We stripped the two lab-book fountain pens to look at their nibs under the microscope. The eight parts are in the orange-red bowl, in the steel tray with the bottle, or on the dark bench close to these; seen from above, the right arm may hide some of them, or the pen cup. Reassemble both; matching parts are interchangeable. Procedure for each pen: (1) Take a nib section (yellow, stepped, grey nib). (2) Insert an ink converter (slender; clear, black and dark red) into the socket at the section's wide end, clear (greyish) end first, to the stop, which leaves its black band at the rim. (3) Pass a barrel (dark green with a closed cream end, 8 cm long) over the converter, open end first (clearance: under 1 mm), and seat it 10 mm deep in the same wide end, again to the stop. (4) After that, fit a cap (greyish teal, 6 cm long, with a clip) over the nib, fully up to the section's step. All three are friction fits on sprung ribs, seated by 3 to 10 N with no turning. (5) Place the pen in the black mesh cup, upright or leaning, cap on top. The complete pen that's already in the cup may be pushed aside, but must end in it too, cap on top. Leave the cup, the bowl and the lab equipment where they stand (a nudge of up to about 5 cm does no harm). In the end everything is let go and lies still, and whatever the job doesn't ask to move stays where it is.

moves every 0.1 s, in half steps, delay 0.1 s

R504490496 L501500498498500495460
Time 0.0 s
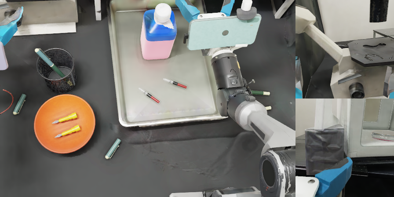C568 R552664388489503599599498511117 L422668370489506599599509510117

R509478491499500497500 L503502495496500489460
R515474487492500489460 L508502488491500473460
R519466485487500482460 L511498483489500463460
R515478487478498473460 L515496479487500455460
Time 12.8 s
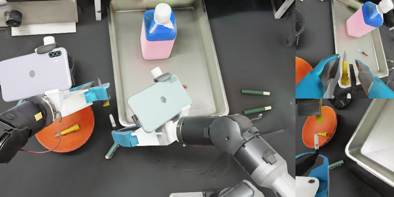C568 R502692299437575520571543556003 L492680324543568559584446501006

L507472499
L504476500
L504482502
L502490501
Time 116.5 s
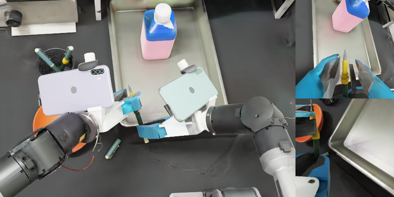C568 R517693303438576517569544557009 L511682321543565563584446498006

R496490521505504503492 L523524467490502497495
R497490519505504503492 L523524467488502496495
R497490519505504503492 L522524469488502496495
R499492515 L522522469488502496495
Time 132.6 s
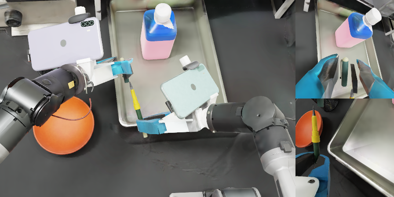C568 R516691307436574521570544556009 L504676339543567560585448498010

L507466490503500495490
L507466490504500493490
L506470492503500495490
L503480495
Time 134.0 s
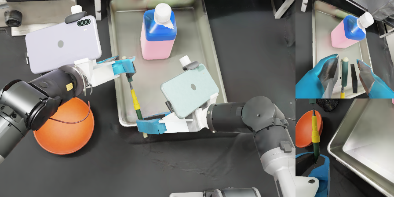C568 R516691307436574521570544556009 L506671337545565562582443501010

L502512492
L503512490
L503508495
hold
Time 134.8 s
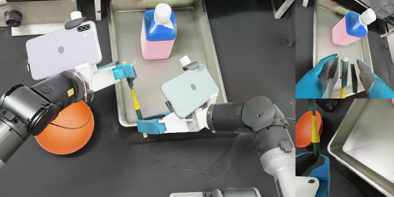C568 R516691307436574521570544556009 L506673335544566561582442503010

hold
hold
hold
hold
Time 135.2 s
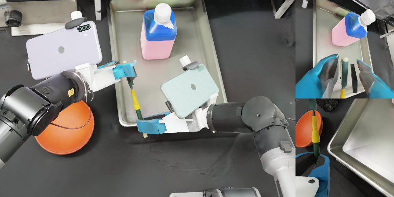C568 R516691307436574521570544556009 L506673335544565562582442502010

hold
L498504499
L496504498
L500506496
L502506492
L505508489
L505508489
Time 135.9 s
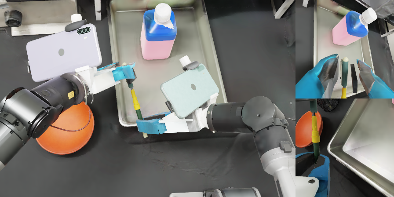C568 R516691307436574521570544556009 L506674334544565562582442502010

L505506489
L504506488
L508512479
L512520470
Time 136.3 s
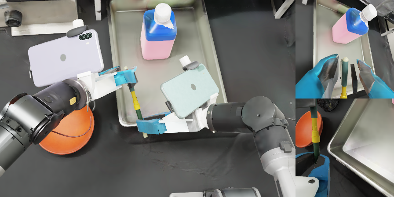C568 R516691307436574521570544556009 L507675332544565562582442502010

L515524465
L515524465
L514524467
R498498504 L515526465
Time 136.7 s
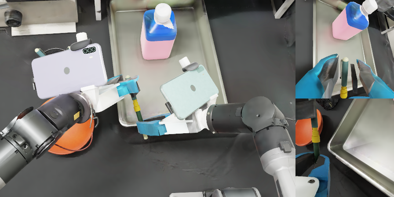C568 R516692305437575519570544556009 L508678328544564563582443501010

R498494508 L518528464
R496492512 L518524469495502497490
R496490516 L517520475494502499490
R496490516 L517520475492502498490
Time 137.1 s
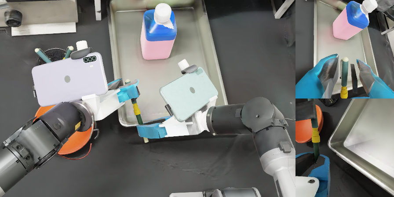C568 R517693304437576518569545557009 L508679327543563565582443501010

R496492516 L517520475492502498490
R497492514 L517520475492502498490
R497492514 L513516482492502498490
R498492513 L510512489492502498490
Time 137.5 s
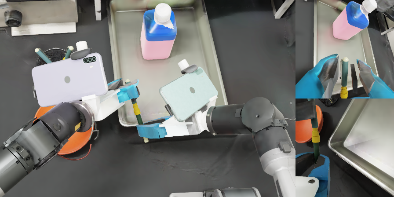C568 R516693304437576518569544557009 L508679327543562565582443501010

R498492513 L506506496492502498490
R498492513 L505502503492502498490
R498494513 L505502503494502499490
R500498504 L501504503
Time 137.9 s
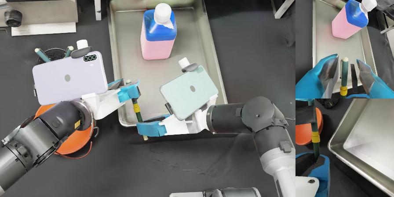C568 R516692305437575519570544557009 L509678327544563564582442501010

L501506498
L501508498
L501508498
L501508498
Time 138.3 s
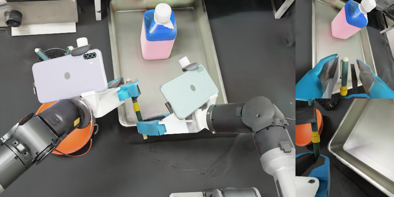C568 R516692306436575520570544556009 L509678327544563564582442500010

L501508498
L501506498
L501506498
L501506498
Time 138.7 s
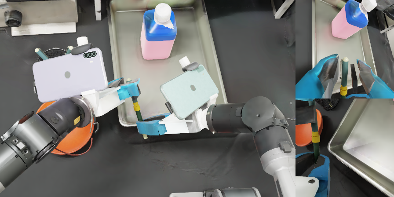C568 R516692306437575520570544556009 L509678327544564563582442501010

L501506498
L501504498
L499504497
L499504497
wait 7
R498500499500500500518
R500500500500500500518
R508492497501502498513
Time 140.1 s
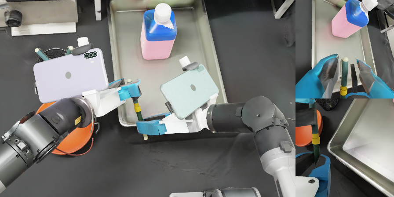C568 R516691307436574522570544556019 L510680325545565561582442502010

R520496479496498494500 L490482520506498501490
R541486485498506490500 L489470526512498499490
R556478495499512488500 L493470523510498498490
R566480511501520489500 L485466530514498498490
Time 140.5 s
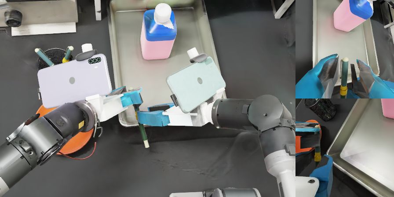C568 R519685312438572529573541555025 L510682324544567559582443504010

R568488521500524491500 L482460536518500496490
R554498513499520493500 L485464530515500496490
R539506502496512494500 L471460535521500497490
R530510493496508496500 L458458539526500497490
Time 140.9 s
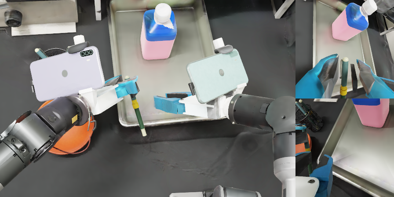C568 R527679319444572541581537545025 L508677329544562565581441501010

R527514491494506495500 L447452547530500497490
R518516482494502495500 L443450547531498500490
R507518477494498495500 L439450546530496502490
R504520473491496496500 L437452542530496502490
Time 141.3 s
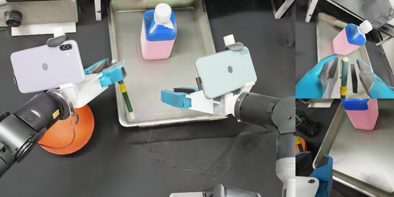C568 R531678322446571545583537541025 L499671337544552574580441493010

R503522472491496496500 L454464530523498503490
R503522472491496496500 L449468526523496503490
R504522470491494496500 L440468526524492505490
R502520474491496496500 L428464529528490507490
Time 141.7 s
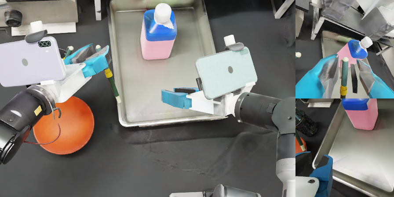C568 R531678322447572545584536541025 L490666342541542581582443488010

R501516480495498497500 L446470522522494504490
R500512487 L444470519523494507490
R498506495 L436472517524492510490
L419470520525488513490
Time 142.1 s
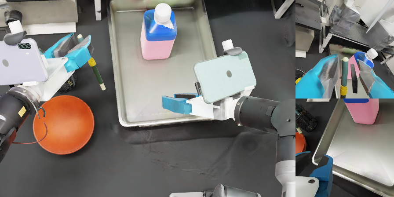C568 R532680319447574543584536541025 L479662346535534587584448486010

L441474515520490510490
L439476510520490510490
L431478508521488513490
L420480507521486515490
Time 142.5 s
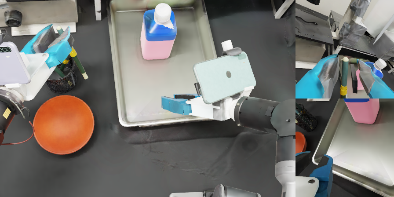C568 R532681319447574542584536541025 L468659349528527592587453487010

L439482505518488513490
L448486501515490514490
L452488498513490513490
L452490498513490511490
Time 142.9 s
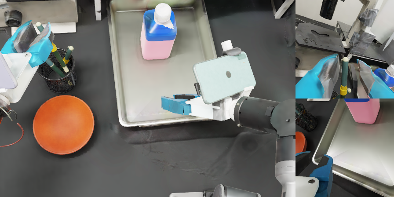C568 R532681318447574542584536541025 L458658350521521596591460489010

L456490498512490508490
L465490498510492507490
L472490497508494506490
L477490497506494505490
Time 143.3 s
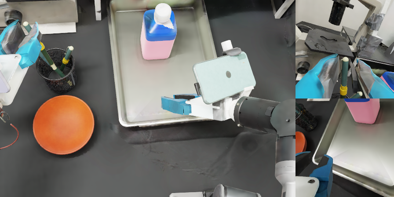C568 R532681318447574542584536541025 L452658350515518597593464492010

L479494496506496505490
L479498496506496505490
L480500495506496505490
L485500495506496505490
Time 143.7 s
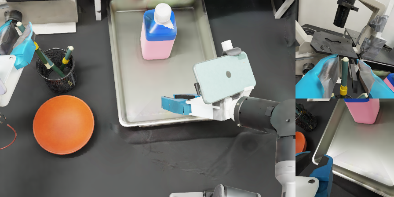C568 R532681319447574542584536541025 L448658349512517598594466494010

L491496496505498503490
L495492497
L498492499
L498492499
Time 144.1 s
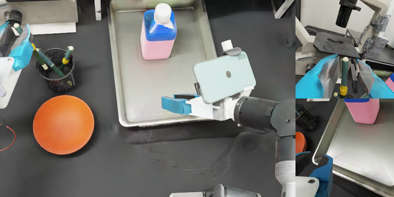C568 R532681319447574542584536541025 L447659349511516598594467495010

L498492499
L499494497
L501496498
hold
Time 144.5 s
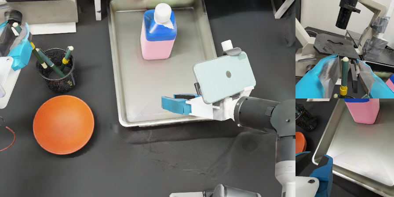C568 R532681319447574542584536541025 L447658349511515598594467494010

hold
hold
L503514499
L505530498
L509556496
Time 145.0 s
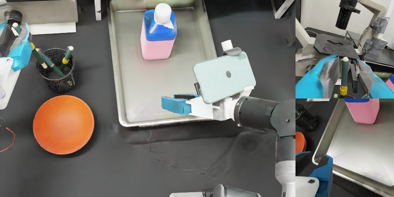C568 R532681319447574542584536541025 L447658349511514598594467494010

L513578496499502502490
L513568497
L513570497
L516572495500504500490
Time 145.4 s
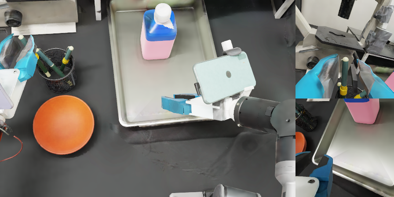C568 R532681319447574542584536541025 L448669348511514598594468494010

L513556496
L513550496
L513546497
L510540498500502500490
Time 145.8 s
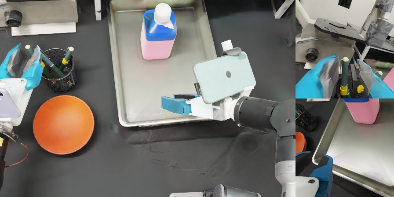C568 R532681319447574542584536541025 L449677347512513598594468493010

L508534497
L505522498
L503514499
L504512500498502499518
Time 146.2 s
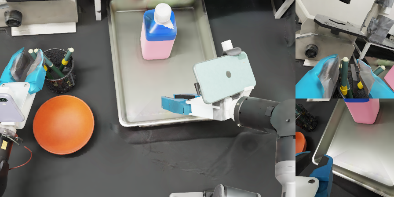C568 R532681319447574542584536541025 L450681346512513598594468492010

L504512500498502499518
L504512500498502499514
L501514498
L501514498
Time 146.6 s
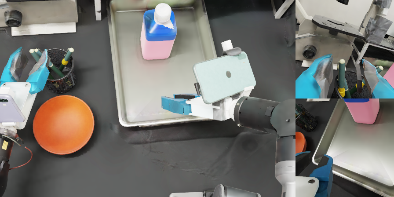C568 R532681319447574542584536541025 L451681346514512598594468491027

L501510498
L500508500
L500506500
L500504500
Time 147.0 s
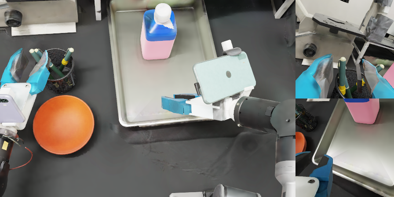C568 R532681319447574542584536541025 L451682346514513598594467491027

L498498490
L497494479
L494478459
L492464445
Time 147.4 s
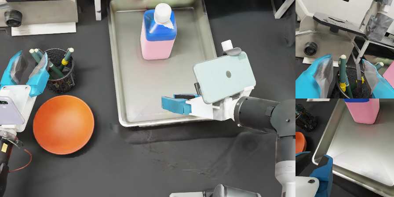C568 R532681319447574542584536541025 L450682344514513598594467491027

L490450439
L491444437
L490442439
L491442442
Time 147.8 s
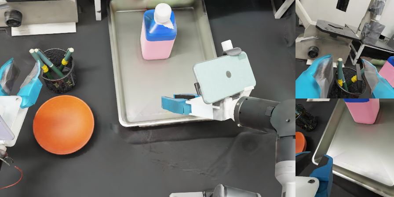C568 R532681319447574542584536541025 L449673334514512598594467491027

L493448456
L494456468
L496472482
L499480493
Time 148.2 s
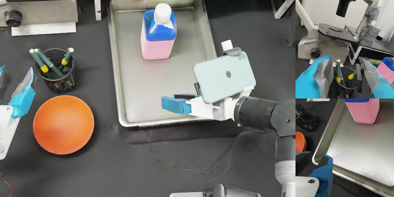C568 R532681319447574542584536541025 L448667327513514598594467492027

L499484497
L500482500
L500482500
L502482501
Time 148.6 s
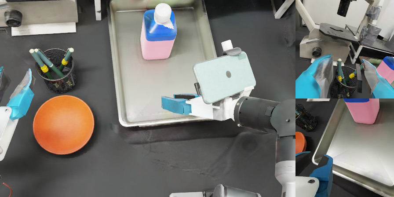C568 R532681319447574542584536541025 L447667327513515598594467493027

L502484501
L500490500
L500494500
hold
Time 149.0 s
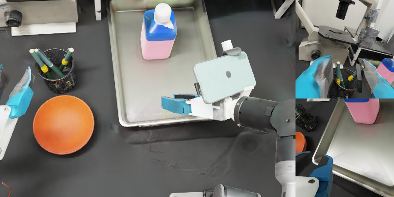C568 R532681319447574542584536541025 L448665327513513598594468492027

hold
hold
hold
hold
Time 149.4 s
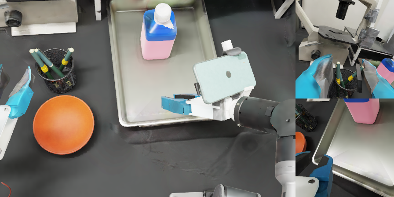C568 R532681319447574542584536541025 L448665327513513598594468492027

hold
hold
hold
hold
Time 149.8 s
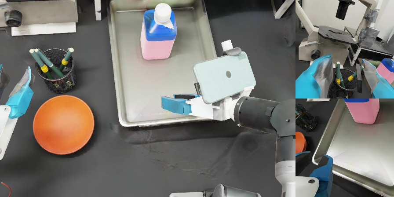C568 R532681319447574542584536541026 L448665327513513598594468492027

hold
hold
hold
hold
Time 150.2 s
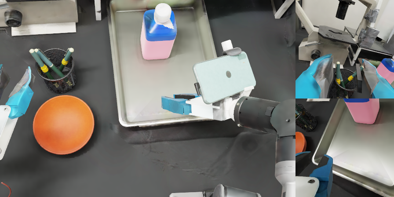C568 R532681319447574542584536541026 L448665327513513598594468492027

hold
hold
hold
hold
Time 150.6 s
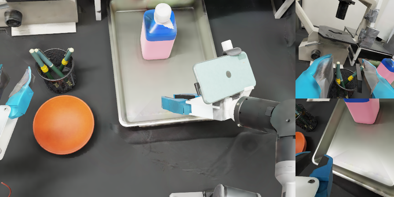C568 R532681319447574542584536541026 L448665327513513598594468492027

done
